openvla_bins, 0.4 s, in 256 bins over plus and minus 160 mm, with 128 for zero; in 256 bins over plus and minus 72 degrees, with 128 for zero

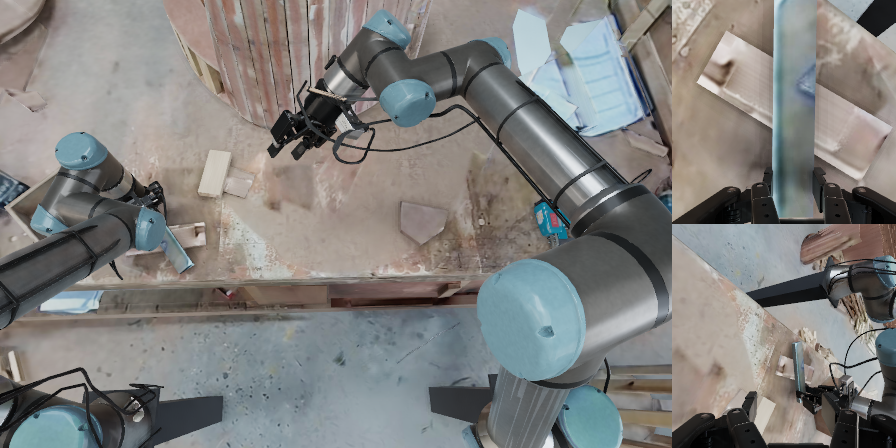R -106 -144 832, -64 57 52, -60 6 -80, 64. L -472 -23 1029, -2 36 93, -78 58 -24, 40. Camera 985, 2 -36 -93

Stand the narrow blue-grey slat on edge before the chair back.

119 136 135 128 128 128 111 129 116 96 128 128 128 0
